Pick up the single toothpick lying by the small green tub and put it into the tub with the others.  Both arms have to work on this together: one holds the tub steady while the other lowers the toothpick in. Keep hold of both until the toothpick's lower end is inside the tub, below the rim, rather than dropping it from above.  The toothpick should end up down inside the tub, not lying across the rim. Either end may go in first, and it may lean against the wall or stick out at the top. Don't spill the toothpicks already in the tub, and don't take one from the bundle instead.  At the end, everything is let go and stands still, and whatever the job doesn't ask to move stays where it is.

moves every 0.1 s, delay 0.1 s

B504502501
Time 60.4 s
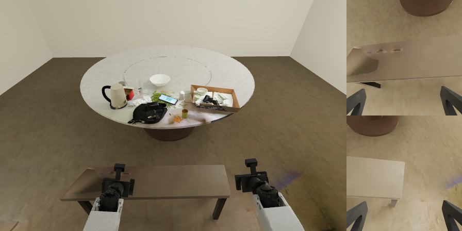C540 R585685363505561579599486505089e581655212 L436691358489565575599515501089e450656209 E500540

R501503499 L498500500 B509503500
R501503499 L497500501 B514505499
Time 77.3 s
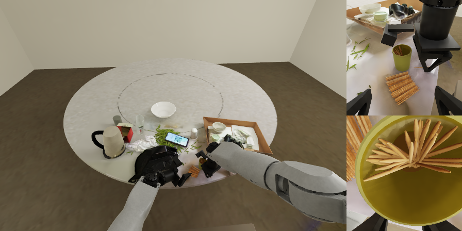C540 R549719383498600501579500561037e589608298 L516696378578532554557500418076e452649246 E500540

R496503499e496506496
R495503498e496505496
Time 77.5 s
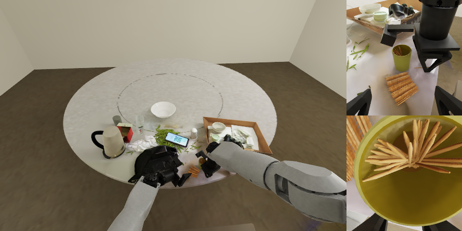C540 R549719383499600502579500561037e589609298 L516696378578532554557500418076e452649246 E500540

R496504496
R498503496499500500463
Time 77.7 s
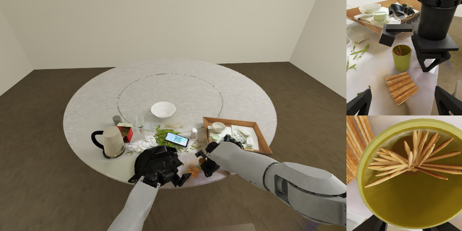C540 R548719384499600503579499562037e588610298 L516696378578532554557500418076e452649246 E500540

R498503496499500500463
R501502499500500499478
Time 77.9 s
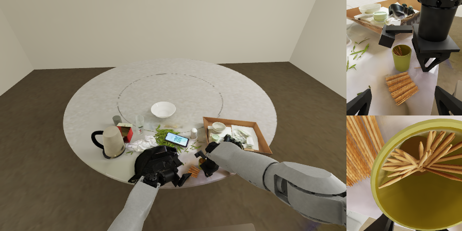C540 R546719382497600500579503561013e588609298 L516696378578532554557500418076e452649246 E500540

R505502503
R507502504
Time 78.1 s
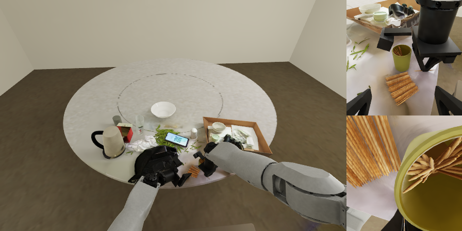C540 R545719382497600499579503561001e587610298 L516696378578532554557500418076e452649246 E500540

R507502503
R506502504
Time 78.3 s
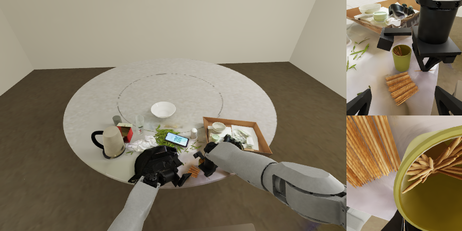C540 R545719382496600499579504561001e587610298 L516696378578532554557500418076e452649246 E500540

R507502504
R507502503
R506502503503500498499
R507502504503500498499
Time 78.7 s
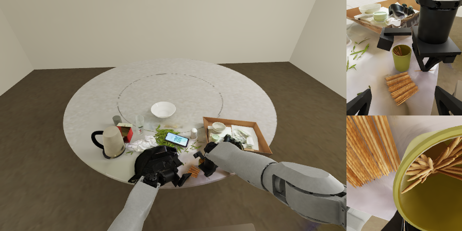C540 R545719382496600499579503561001e587610298 L516696378578532554557500418076e452649246 E500540

R507502503
R507502503
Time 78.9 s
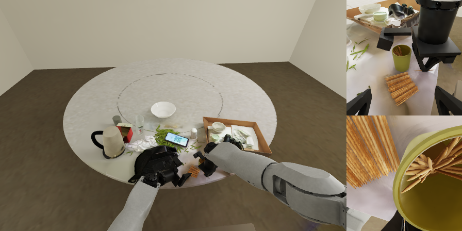C540 R545719382497600500579503561001e587610298 L516696378578532554557500418076e452649246 E500540

R507502503
R507502503
R507502503
R507502503
R507502503
R507502503
R507502503
R507491503502499499509 L500499500500500500495
R507480503 L500499500500500499495
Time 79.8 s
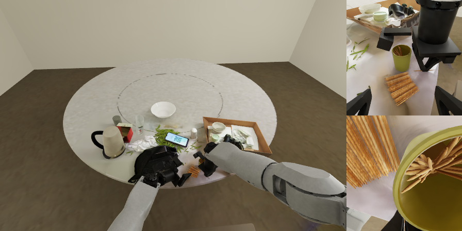C540 R545719382497600500579502561001e588609298 L516696378578532554557500418075e452649246 E500540

R509476504504499502500 L500499499500500499495
R507473508507499506500
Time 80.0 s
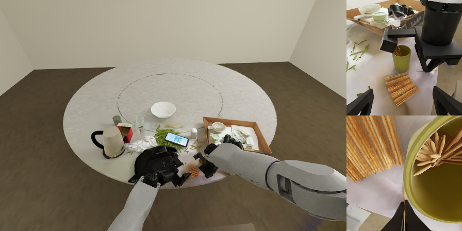C540 R546718380498600501578501562001e592606299 L516696378578531554557500418071e452649246 E500540

R505475509510499509500 L503501502
R506479503509499509500e539499484 L505502505
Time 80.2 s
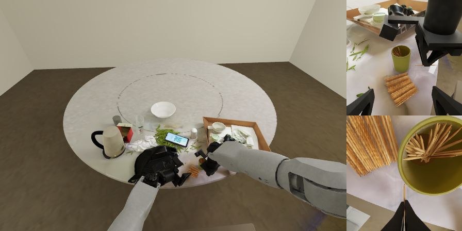C540 R546713382493599507577501564001e599604298 L516696378578531554557500417069e452649247 E500540

R505479503509498508500e535501483 L509503508
R504483501509498508500 L513502511
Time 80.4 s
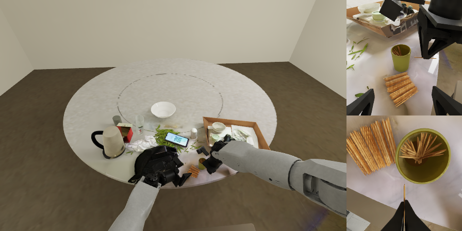C540 R546708383486598514577502564001e606603296 L517697379578531554557499418069e453649248 E500540

R503485500509497508500 L515502512
R501482503509497509500 L515502512
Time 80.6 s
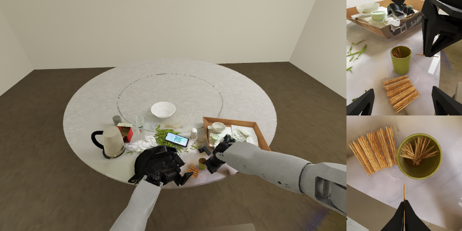C540 R546706383480596520575502566001e612603293 L520698381579531553556499417069e455648250 E500540

R500480508510498509500 L514503511
R500479511510498508500 L513504511
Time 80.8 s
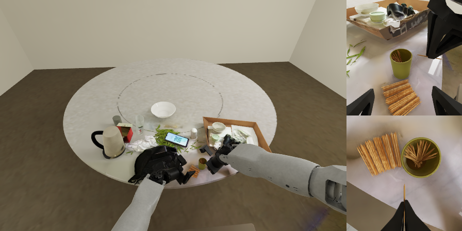C540 R546703384473593526574503568001e616603291 L523699383579531553556499417069e458647253 E500540

R498482510509498508500 L513505511
R496484511509498508500e509505490 L513504511
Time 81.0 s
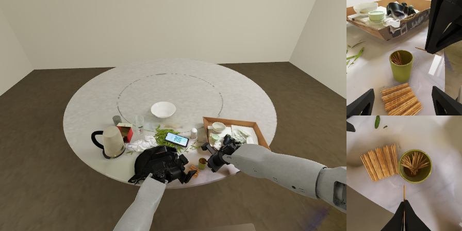C540 R545700386468589532573502569001e619603289 L525701385579531553556499417069e460646256 E500540

R495486513509497509500e505507491 L514503511
R494490512509497509500 L514504511
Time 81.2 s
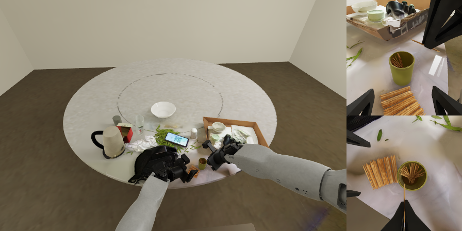C540 R544696388461585537571502570001e621604288 L527702387579531553556499417069e463644259 E500540

R494494512509497508500 L514505510
R495494514509498508500 L513505510
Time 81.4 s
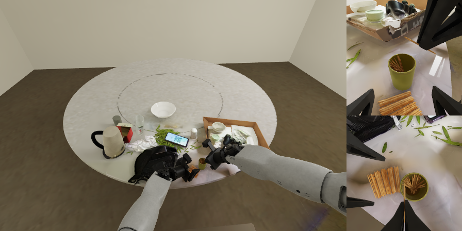C540 R541695390455579541569502572001e621605287 L530703389579531553556499417069e466642262 E500540

R498494511506499504500 L509501507
R496495510505499504500 L506500505
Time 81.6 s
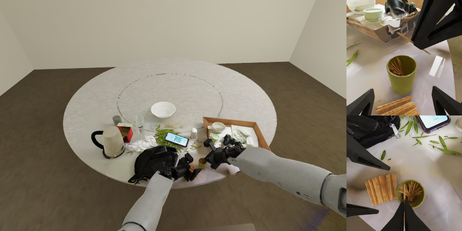C540 R542695392451575545569501573001e621606286 L532705390579531553556499417069e468640265 E500540

R493494511506498505500 L505500504
R492495511506498505500 L504503503
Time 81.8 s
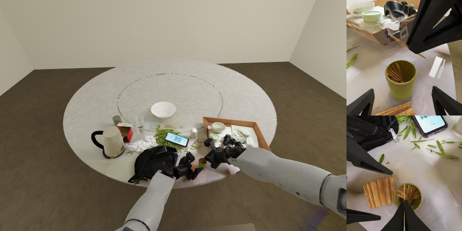C540 R541694394448572547568501573001e620607286 L534704391579530553556499417069e469639267 E500540

R496496507503499503500 L502501503
R497496507503499503500 L502499502
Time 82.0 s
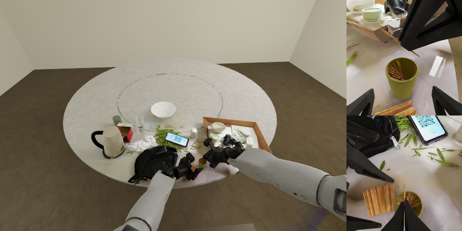C540 R539695395446569549567501574001e619608286 L534706391579531553556499417069e470639268 E500540

R496495509504499504500 L501498501
R496496510505499504500 Le493499501
